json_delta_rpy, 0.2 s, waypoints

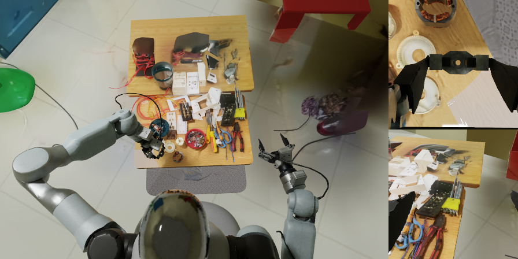R 417 -341 271, 93 24 -28, 25 -97 1, 92. L 389 142 74, -19 -37 -91, -90 43 1, 61. Camera 74 -40 1285, 34 2 -94, 2 -100 -1

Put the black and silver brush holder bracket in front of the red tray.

{"left": {"position": {"x": -2.4, "y": -25.4, "z": 2.8}, "rotation": {"roll": -0.3, "pitch": -0.2, "yaw": 2.5}, "grip": 0.23}}
